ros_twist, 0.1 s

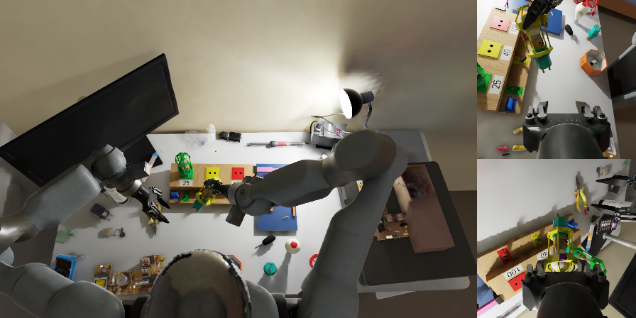R 436 16 172, 44 45 -77, 19 80 57, 61. L 350 170 141, -24 -47 -85, -95 -5 30, 58. Camera -20 -39 1305, 44 -3 -90, -2 -100 2

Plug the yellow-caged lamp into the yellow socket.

right_twist: {linear: {x: 0.068, y: 0.002, z: 0.040}, angular: {x: -0.21, y: -0.47, z: 0.49}}
right_gripper: {position: 0.020}
left_twist: {linear: {x: 0.000, y: 0.000, z: 0.000}, angular: {x: 0.00, y: 0.00, z: 0.00}}
left_gripper: {position: 0.058}
